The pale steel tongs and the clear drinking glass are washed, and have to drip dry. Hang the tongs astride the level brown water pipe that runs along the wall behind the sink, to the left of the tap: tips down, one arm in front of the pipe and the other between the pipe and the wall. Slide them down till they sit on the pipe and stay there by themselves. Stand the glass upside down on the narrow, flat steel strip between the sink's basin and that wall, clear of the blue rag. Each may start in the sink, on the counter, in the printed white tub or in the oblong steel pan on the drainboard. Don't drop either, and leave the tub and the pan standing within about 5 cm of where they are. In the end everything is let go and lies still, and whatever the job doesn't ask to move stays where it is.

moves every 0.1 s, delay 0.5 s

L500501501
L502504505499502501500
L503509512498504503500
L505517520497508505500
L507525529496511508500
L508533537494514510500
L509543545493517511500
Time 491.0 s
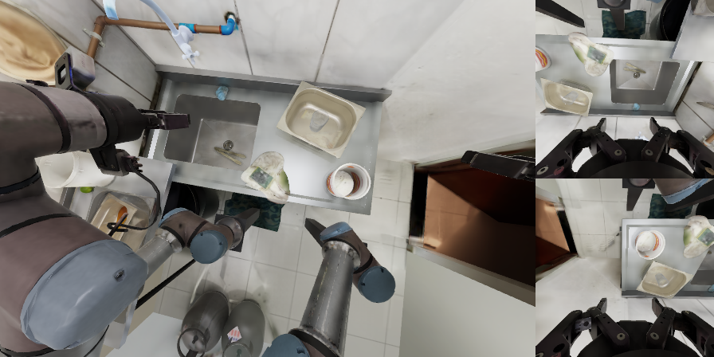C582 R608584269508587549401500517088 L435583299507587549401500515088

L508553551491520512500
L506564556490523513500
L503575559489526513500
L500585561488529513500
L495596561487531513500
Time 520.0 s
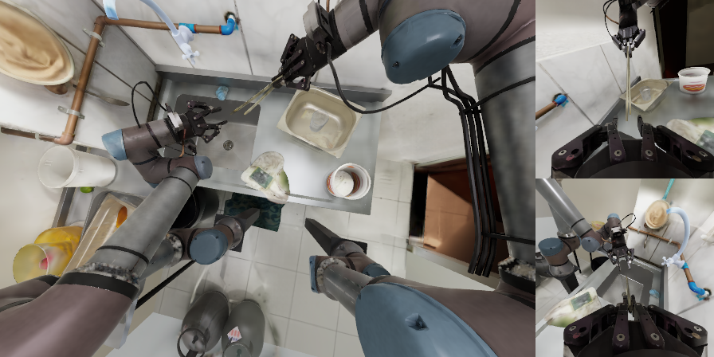C582 R498597329427568497478480596009 L451623322575545549535535413042

L502501502500500500488
L504502503500500500488
L506504505499500500488
L508506507
L508506508
L509506508499501500500
L508506507
L508505507
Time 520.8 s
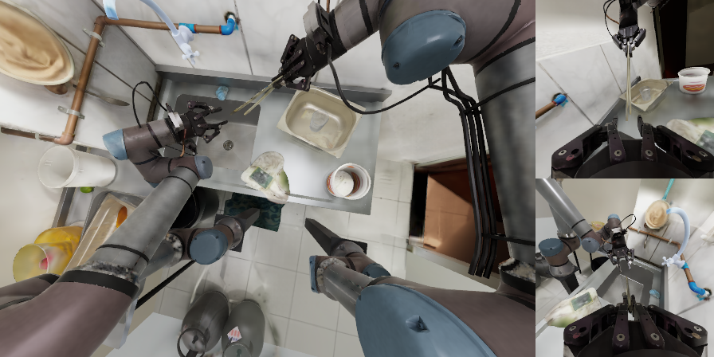C582 R498597329427568497478480596009 L452624322575545549535535413033

L507505506
L506504505
L505503504
L505503504
L505502504
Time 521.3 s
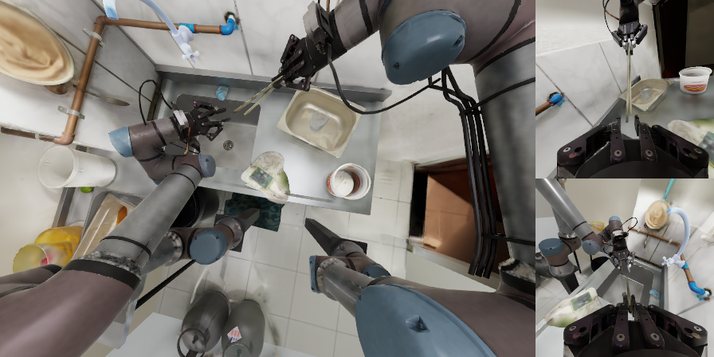C582 R498597329427568497478480596009 L454626324575545548535534413030

L505502504
L505502504
L504502503
L504502503
L504502503
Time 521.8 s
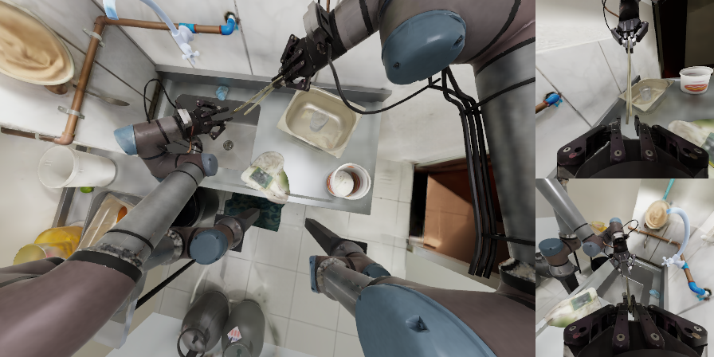C582 R498597329427568497478480596009 L456627325576545547535534412030

L503501502
L503501502
L503501502
L503501503
L503501503
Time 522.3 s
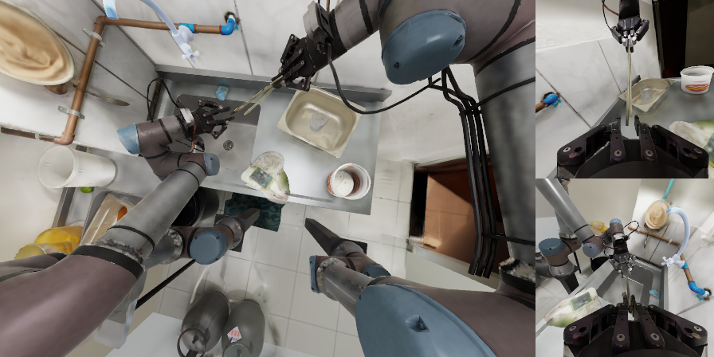C582 R498597329427568497478480596009 L457628326576545547535534412030

L503501503
L503501503
L503501503
L503501502
L502501502500500500470
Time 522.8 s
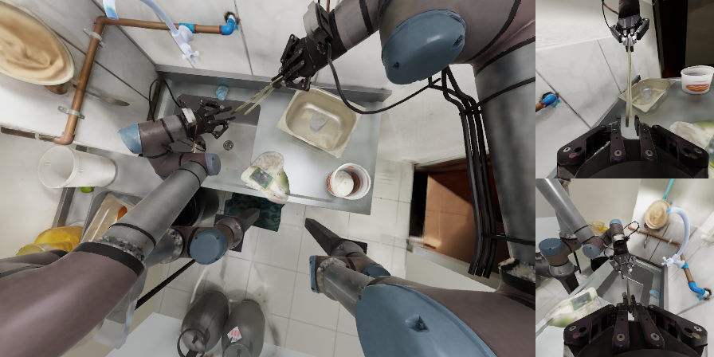C582 R498597329427568497478480596009 L458628326576545547535534412030

L501500501500500500470
L501500501500500500470
hold
L501499501500500500484
L500499501500500500493
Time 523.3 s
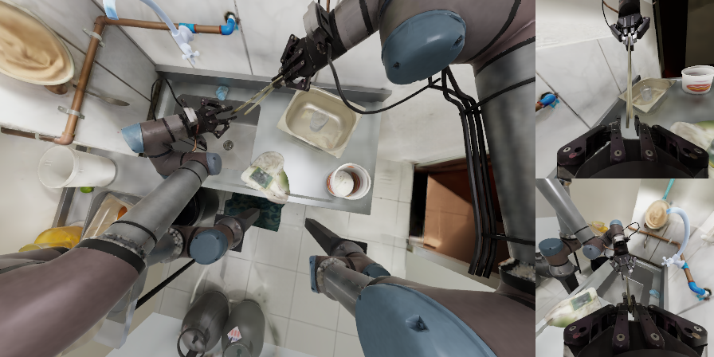C582 R498597329427568497478480596009 L459629327576545547535534412030

L500499501500500500494
L500499500500500500494
hold
hold
hold
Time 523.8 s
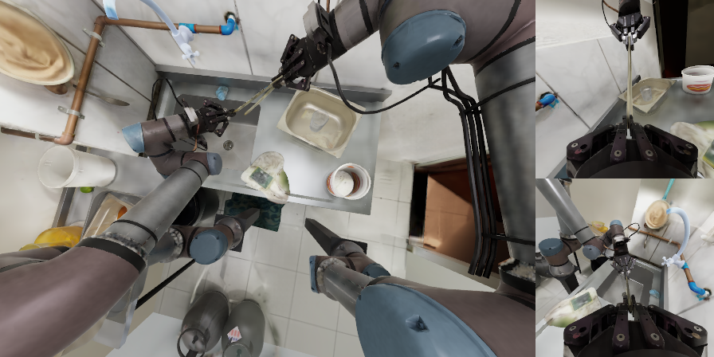C582 R498597329427568497478480596009 L459629327575546547535533412007

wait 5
R500500500500500500518
R500500500500500500518
R500500500500500500518
R500500500500500500518
R500500500500500500510
hold
hold
hold
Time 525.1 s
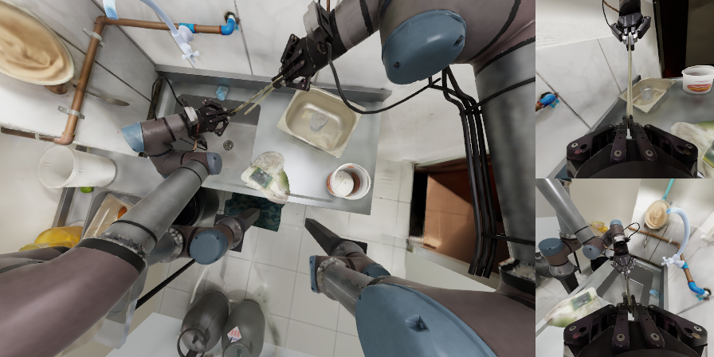C582 R498597329427568497478480596016 L459629327576545547535534412007

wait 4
R503497500500500500540
R505495500500500500540
R509491500500500500540
R512488501500500500540
R515485501500500499540
R516484501501500499536
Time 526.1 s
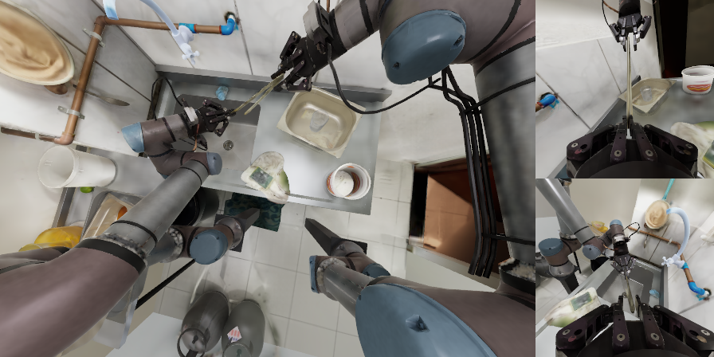C582 R498597329427568497478480596026 L459629327576545547535534412007

R517483501501500499522
R517483501501500500522
R517483500500500500513
R517483500
R517482500
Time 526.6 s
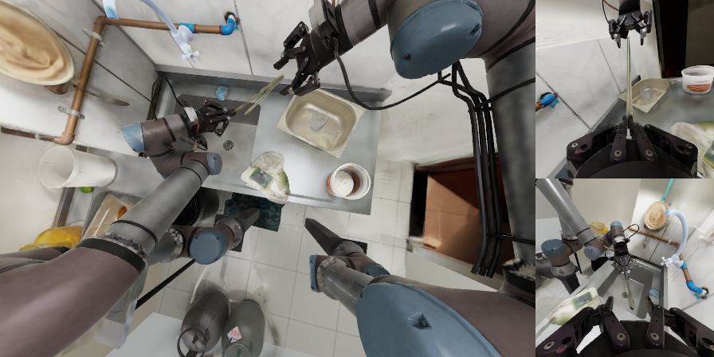C582 R501594329427568497478481596066 L459629327576545547535534412007

R517482501
R517483501
R516485501
R512489501
R508493500
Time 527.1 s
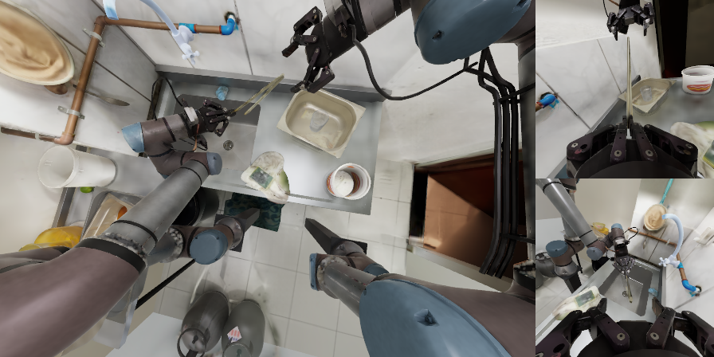C582 R506590329427568497478481596088 L459629327575545547535534412007

R504496500
R502498500
hold
hold
hold
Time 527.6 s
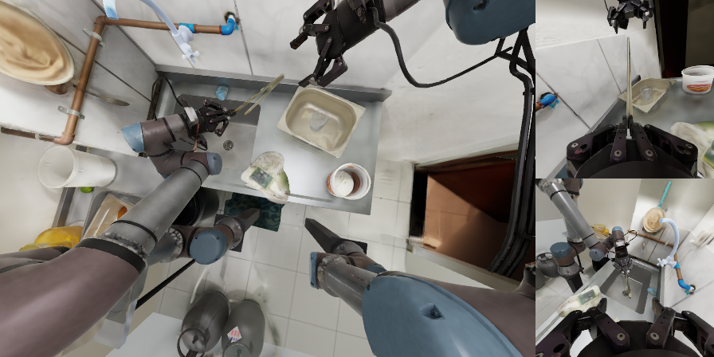C582 R510585329427568497478481596088 L459629327575545547535534412007

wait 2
L496501502500498500494
L483502507500492500494
L463502514500483499494
L439503521501473497494
L415501524502463494494
L395497523503455491494
L380492517505450488494
L372487508508448485494
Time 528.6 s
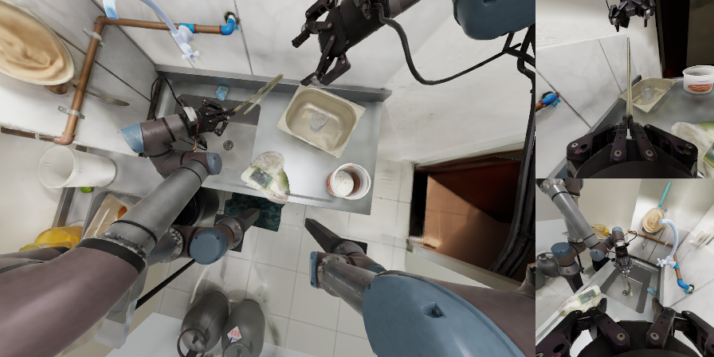C582 R511585329427568497478481596088 L457629328574545550538534414007

L372482498510449483494
L381480489512453483494
L398480483512460484494
L423484483510470487494
L449489486507481491494
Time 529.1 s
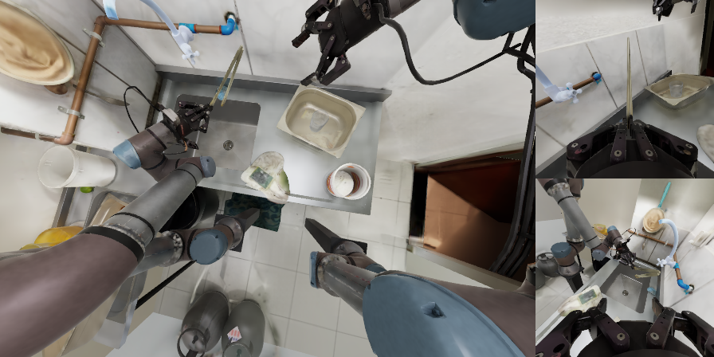C582 R511585329427568497478481596088 L429628335549539578572531438007

L470493491504489495494
L485497495502494497494
L493499497501497499494
L497500498
hold
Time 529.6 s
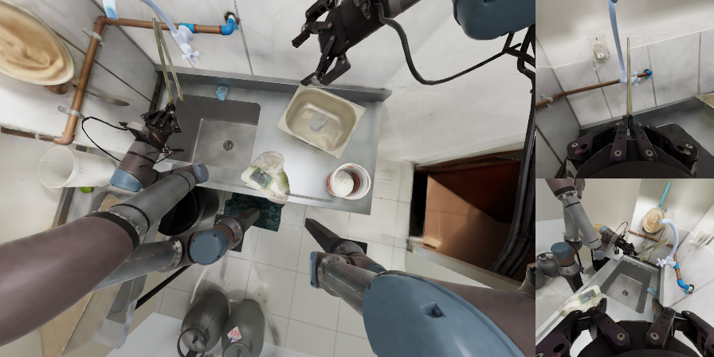C582 R511585329427568497478481596088 L398622333517524596595522477007

hold
hold
hold
hold
hold
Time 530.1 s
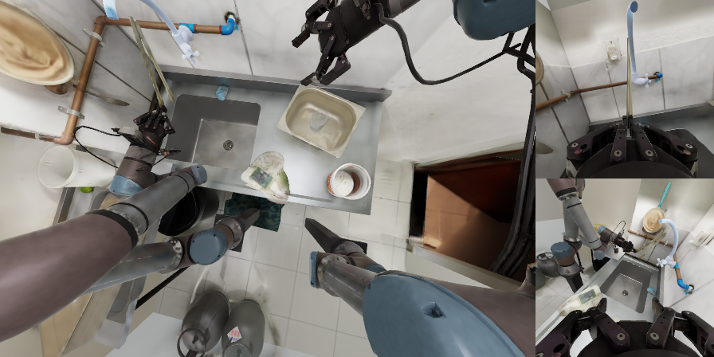C582 R511585329427568497478481596088 L394621331513522597596521483007

L499498505
L494493518502499499494
L486486537505498499494
L477477559509496498494
L468469579513494497494
L461463595516493496494
L457459607519492495494
L455459612521492494494
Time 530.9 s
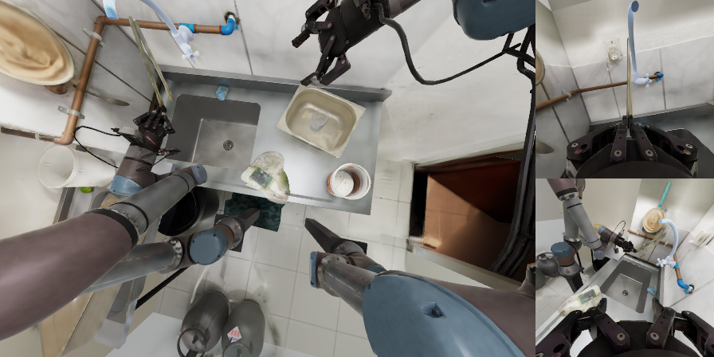C582 R511585329427568497478481596088 L393620335512520597597521484007

L454460612522493493494
L456463607523493492494
L459468598523494492494
L463473586522495493494
L469479572520496493494
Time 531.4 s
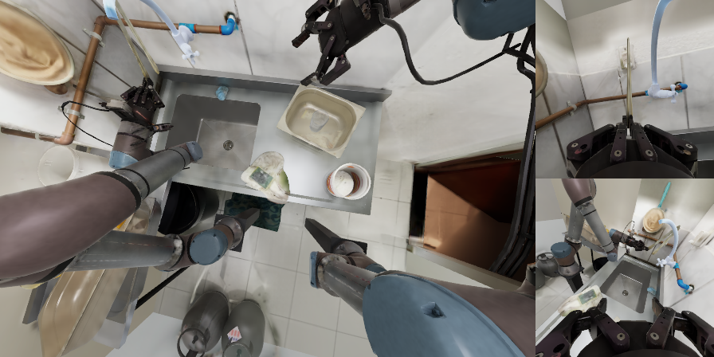C582 R511585329427568497478481596088 L383611360506506600598519493007

L475484557516497494494
L482489540512498496494
L489493525508498497494
L494496514505499499494
L497498508
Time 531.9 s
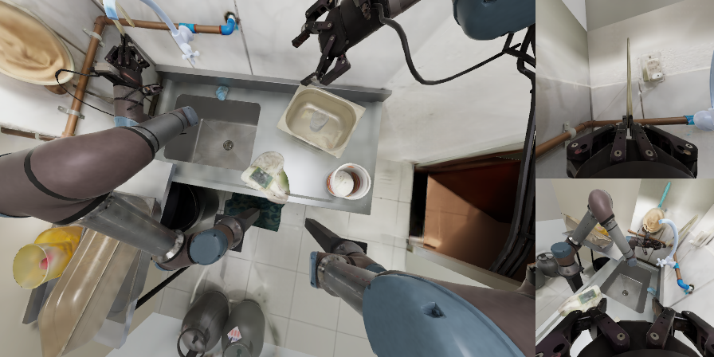C582 R511585329427568497478481596088 L370601390499483599599511503007

L499499504
L500499502
hold
hold
hold
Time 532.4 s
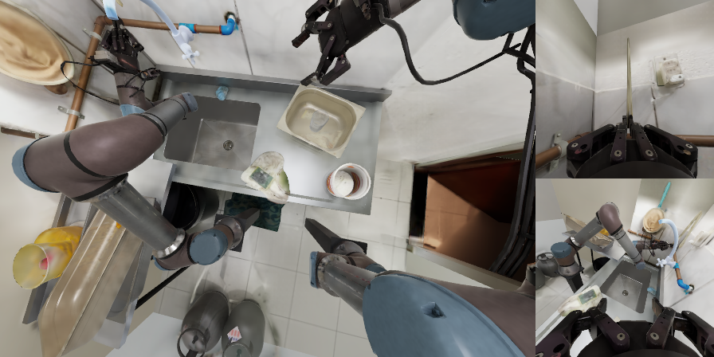C582 R511585329427568497478481596088 L366599400496473596600507506007

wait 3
L499502503500500498494
L499504506
L498508510500500496494
L498511513499500495494
L498515513499500495494
L498517511499500495494
L498520508500500497494
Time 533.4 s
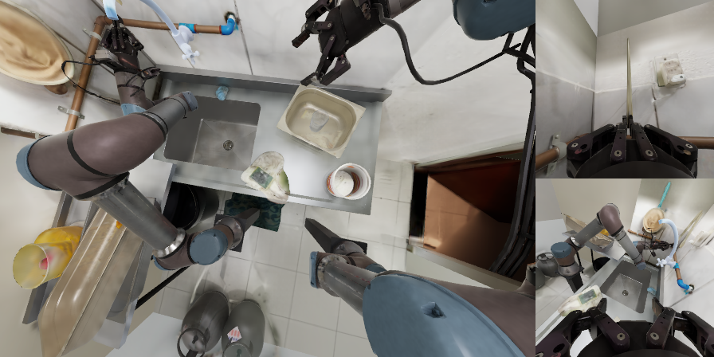C582 R511585329427568497478481596088 L366599400496472596600507506007

L499522505
L499523503
L500524501
L500524501
L500525500
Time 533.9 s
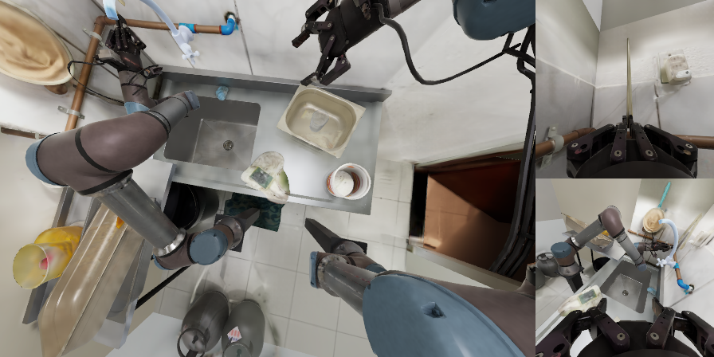C582 R511585329427568497478481596088 L366603404495473596600502506007

L500525500
L500525500
L500525500
L500525500
L500524500
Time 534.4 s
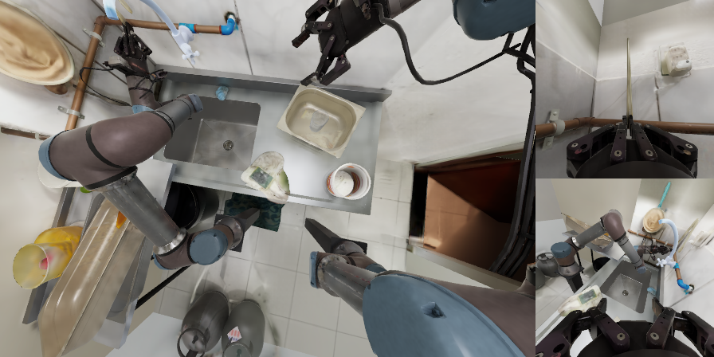C582 R511585329427568497478481596088 L365610404495473596600501506007

L500524500
L500524500
L500525500
L500525500
L499525500
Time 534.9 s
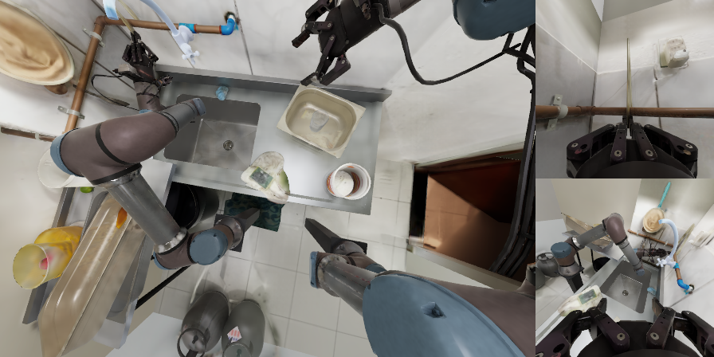C582 R511585329427568497478481596088 L366617404495473596600501506007

L499525500
L499525500
L500523500
L500522500
L500518500
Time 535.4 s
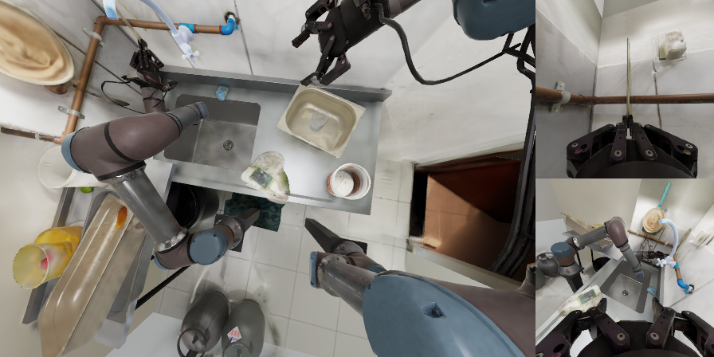C582 R511585329427568497478481596088 L366625404495473596600501506007

L500515500
L500512500
L499511500
L499509500
L499508500
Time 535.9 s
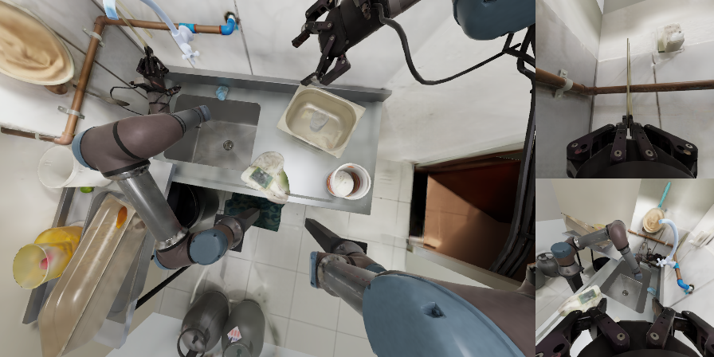C582 R511585329427568497478481596088 L366631404495473596600501506007

L500506500
L500504500
L500503499500500500522
L500503499499500500522
L499502500499500500522
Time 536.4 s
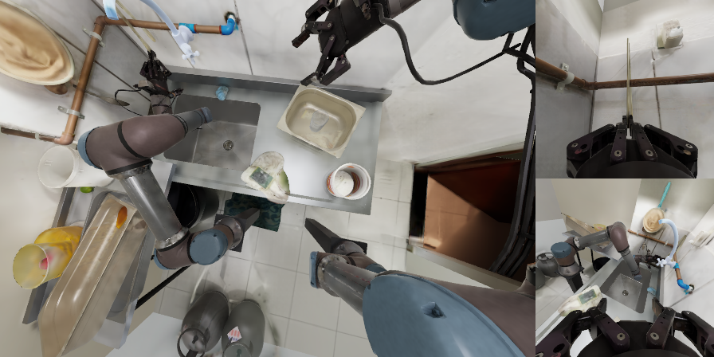C582 R511585329427568497478481596088 L366634404495473596600501506007

L499502500499500500522
L499502500499500500512
hold
hold
hold
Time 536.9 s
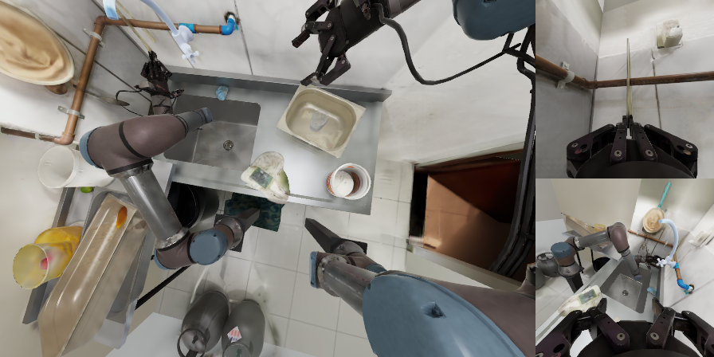C582 R511585329427568497478481596088 L366635404495473596600501506017

hold
L500498500
L501498500
L501498500
L501499497501500500508
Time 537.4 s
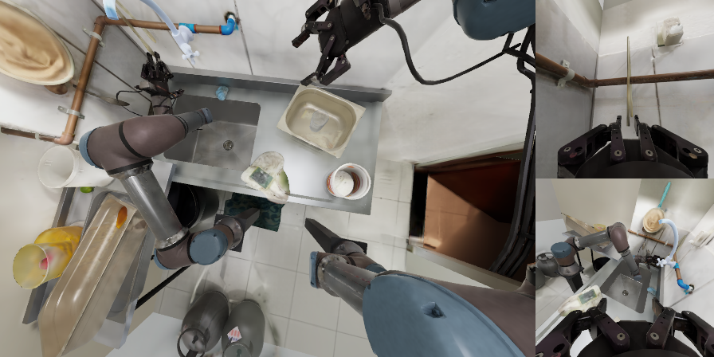C582 R511585329427568497478481596088 L365636404495474596600501506029

L501500494501500500508
L501501490501500500508
L501502487501500500508
L501502487
L501503486500500499500
L501504487
L501504487500500498500
L500503490
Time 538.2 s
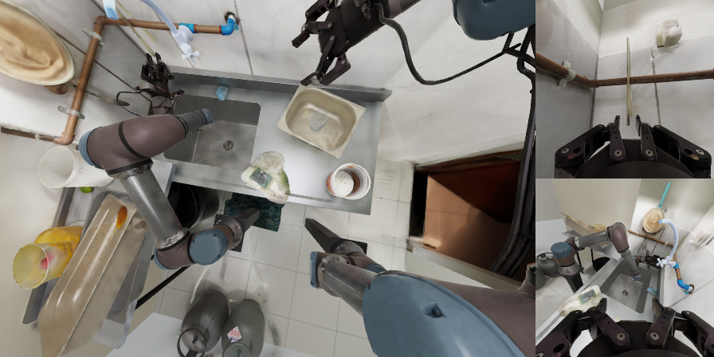C582 R511585329427568497478481596088 L366636403495473596600501506037

L500504491501500496540
L499504493501500495540
L499505493501500493540
L499506494501500493540
L499507495501500492538
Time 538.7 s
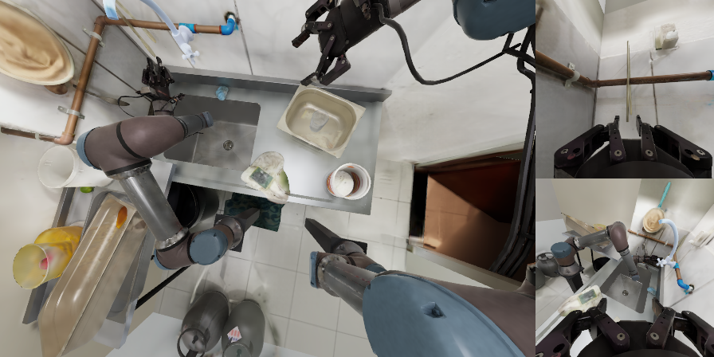C582 R511585329427568497478481596088 L366637399494473596600500506037

L499508496501501492522
L499509497501501492511
L499510498501501492511
L500509499501501492500
L500509499501500493500
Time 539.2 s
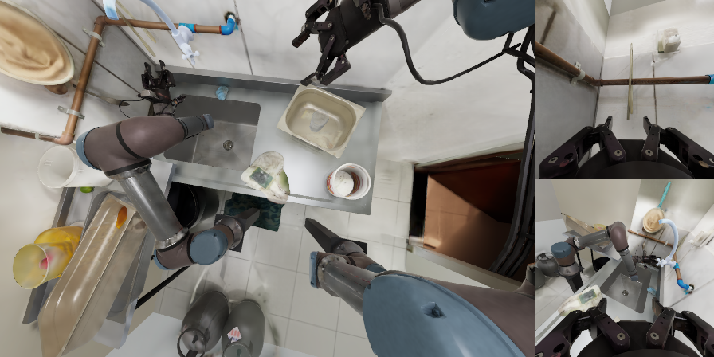C582 R511585329427568497478481596088 L366638397493472596600495506077

L500508499501500493500
L500507499501500494500
L500507499501500494500
L499507499501500494500
L499507499501501494500
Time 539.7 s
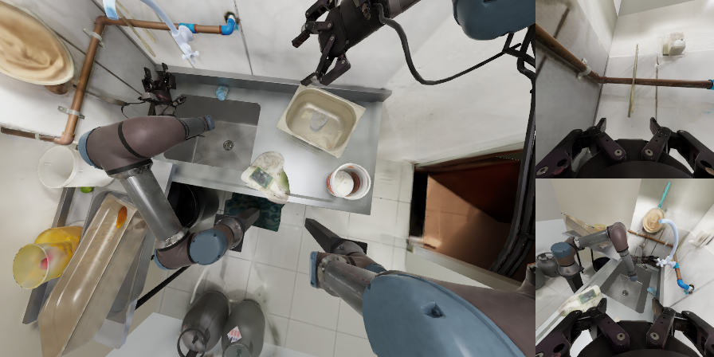C582 R511585329427568497478481596088 L365640396491472596599486505088

L499507499500501494500
L500507499500501494500
L500507499500500494500
L500507499501500494500
L500507500501500494500
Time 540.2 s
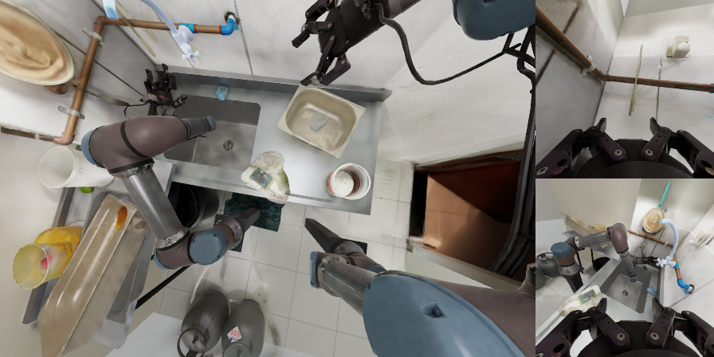C582 R511585329427568497478481596088 L365641396490471595598480505088

L500506500501500496500
L500505500
L500504500
L500503500
L500503500
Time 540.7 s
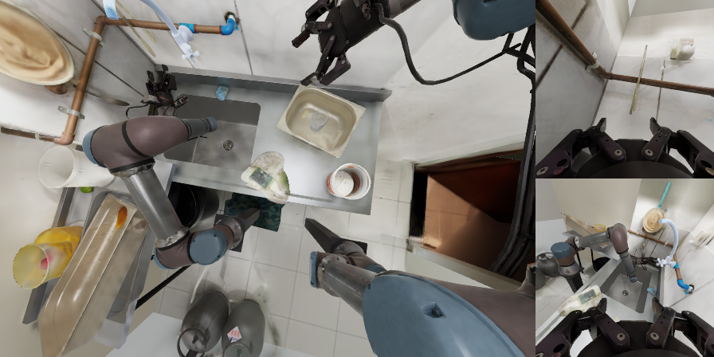C582 R511585329427568497478481596088 L365642395488471595597474504088

hold
hold
hold
hold
hold
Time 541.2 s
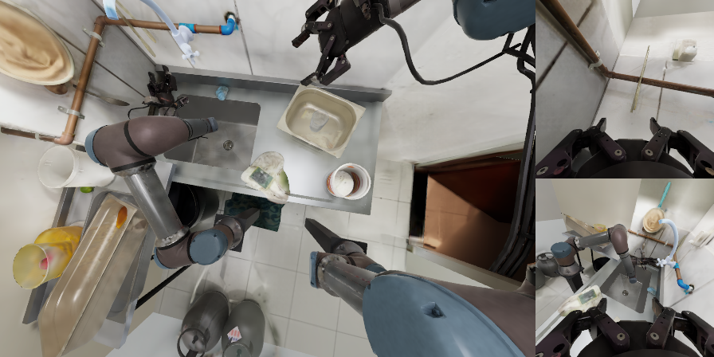C582 R511585329427568497478481596088 L365643395488471595596472504088

hold
R502507501501499498500
R508525504503496494500
R516551507506492487500
R527582511510487479500
R539609515513482472500
R550629517515478465500
R542604514512482472500
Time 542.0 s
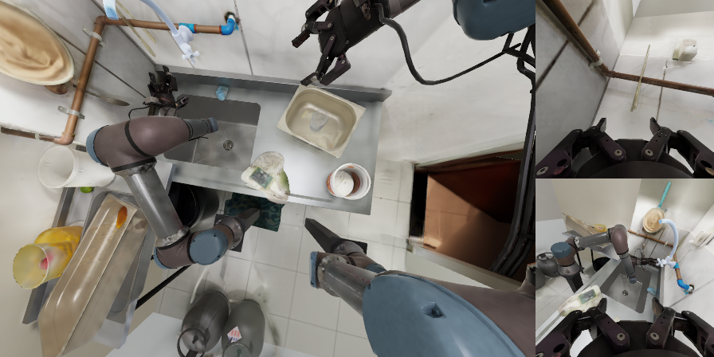C582 R511585329428569497477480595088 L365643395488471595596472504088

R549609514512480469500
R555610513512479466500
R562614513512477463500
R550589510509482470500
R551582508509482470500
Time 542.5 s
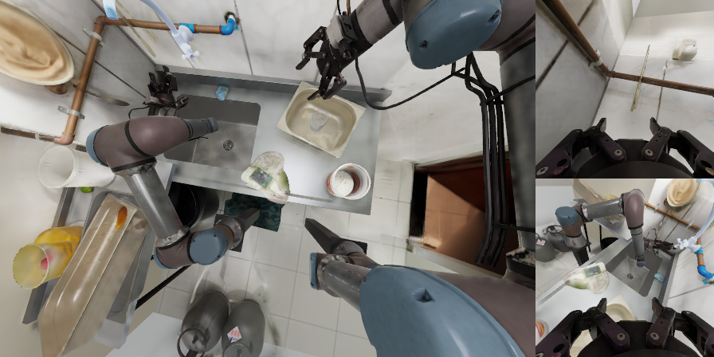C582 R521613333448586496457478588088 L365644395488471595596472504088

R548571506507484472500
R545562504506485474500
R537549503505488479500
R525533501503492486500
R515520500502495491500
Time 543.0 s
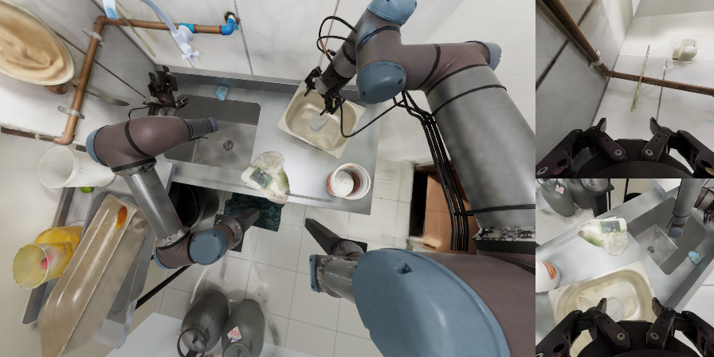C582 R537643337480598499434487574088 L365643395488471595596472504088

R508511500501497495500
R504506499
R502504499
R501503499
R500502500
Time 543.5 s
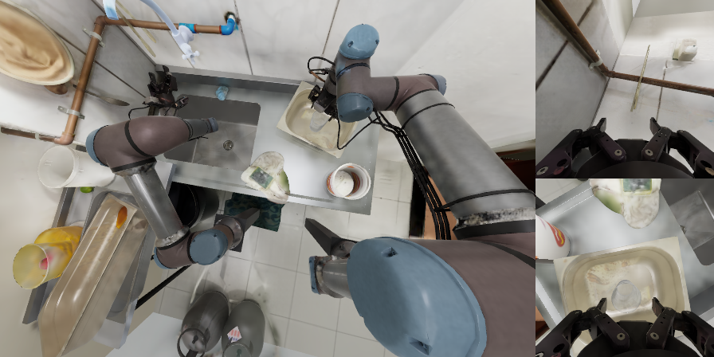C582 R547658338502600504424499565088 L365643395488471595596472504088

R500502500
hold
hold
hold
hold
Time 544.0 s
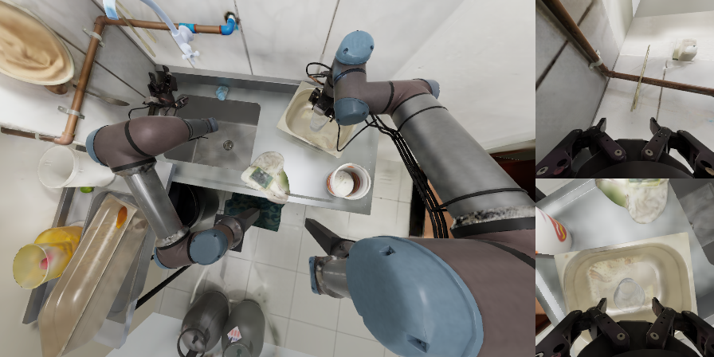C582 R549659338504600504423500563088 L365643395488471595596472504088

hold
R500502500
R500505501
R500510501
R500515502
R500518502
R500520502
R500521502
R500522501
R500522501
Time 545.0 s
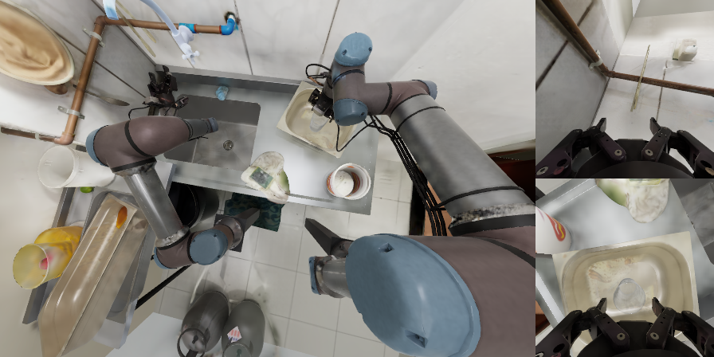C582 R548661338504600504423500563088 L365643395488471595596472504088

R501522501
R501522501
R501521501
R501519501
R501517500
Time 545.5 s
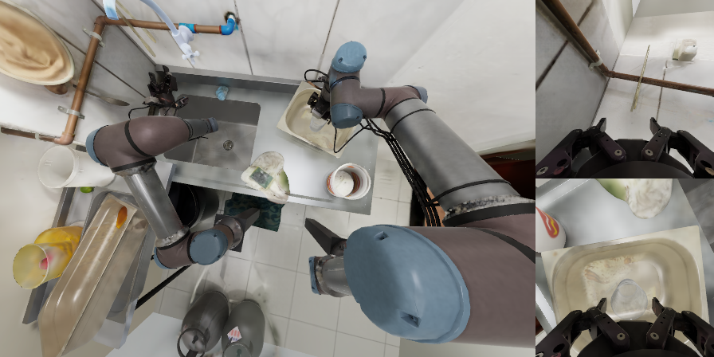C582 R548667338504600504423500563088 L365643395488471595596472504088

R501514500
R501512500
R501508500
R501505500
R500503500500500500460
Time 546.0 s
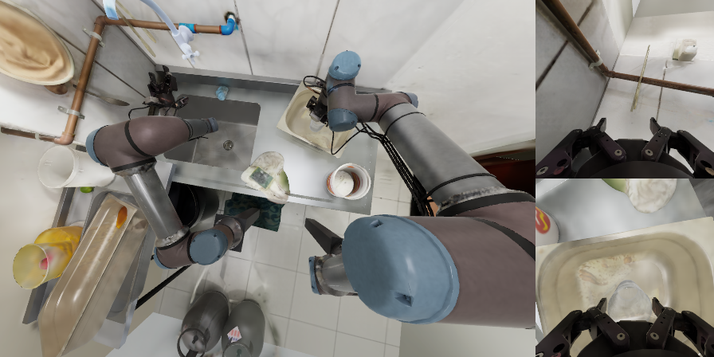C582 R549673339504600504423500563088 L365643395488471595596472504088

R500502500500500500460
R500501500500500500460
hold
R500500500500500500460
R500500500500500500460
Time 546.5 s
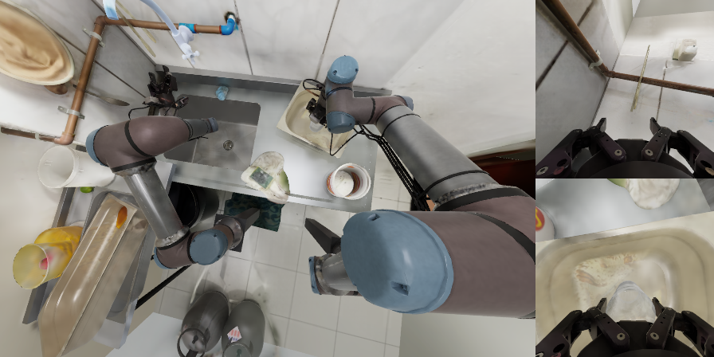C582 R549676339504600504423500563088 L365643395488471595596472504088

R500500500500500500460
R500500500500500500460
hold
hold
hold
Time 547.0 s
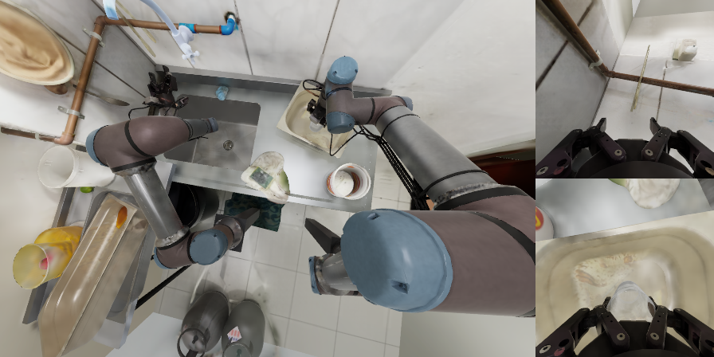C582 R549676339504600504423500563074 L365643395488471595596472504088

hold
R500496500
R500492500
R500487500
R500481500
R499476502501500501490
R498474502501500502490
R497474503502499504490
R495474504503498506490
R493475506505496509490
R491475507506495510490
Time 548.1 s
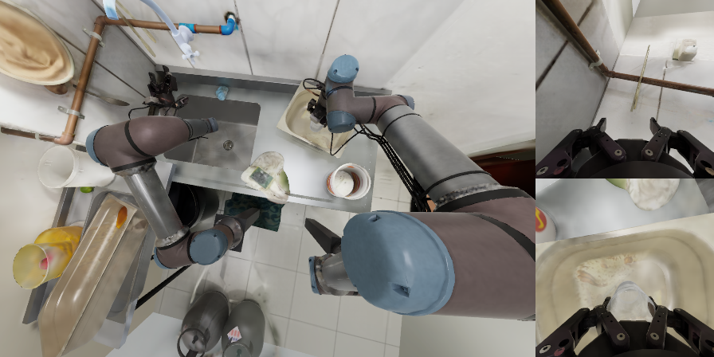C582 R549673339504600504423500563074 L365643395488471595596472504088

R489476508507494512490
R488477509507493513490
R487477509508493514490
R487477509508493515490
R487477509508493515490
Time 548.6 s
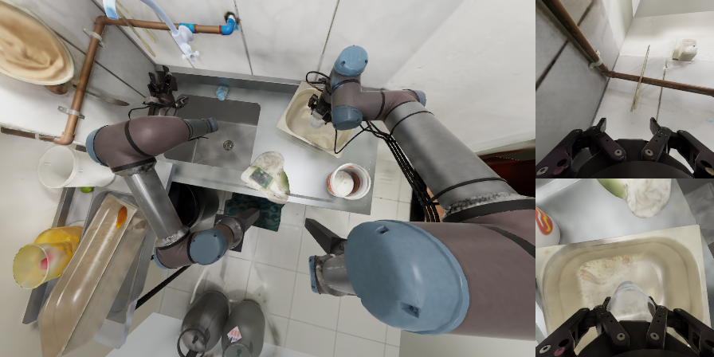C582 R547667340498600506422494562074 L365643395488471595596472504088

R487477509509493515490
R487477509509493515490
R486477509509493515490
R486477509508493515490
R486477509508493515490
